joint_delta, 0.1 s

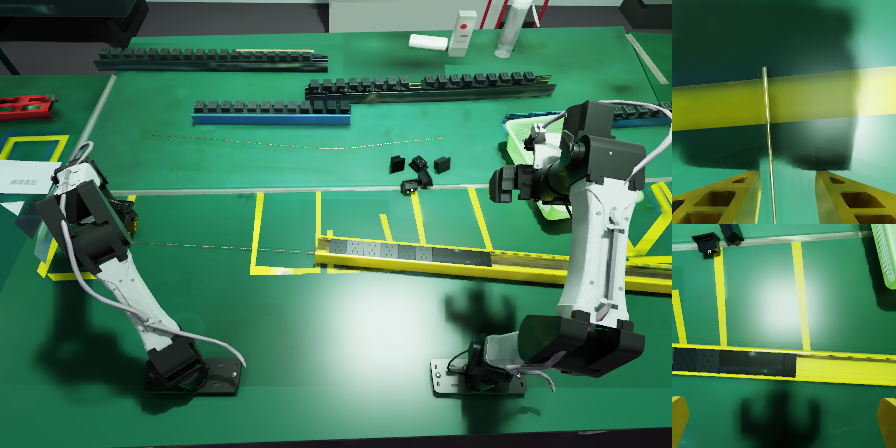R joints -13 77 99 -84 -5 -10, 277 -362 314, 48 -3 -88, -4 -100 1, 94. L joints 34 129 101 -63 -1 -52, 350 553 22, -3 1 -100, 100 -7 -3, 26. Camera -187 7 907, 55 -1 -84, 0 -100 1

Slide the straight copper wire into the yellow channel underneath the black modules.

L507500503498514511501
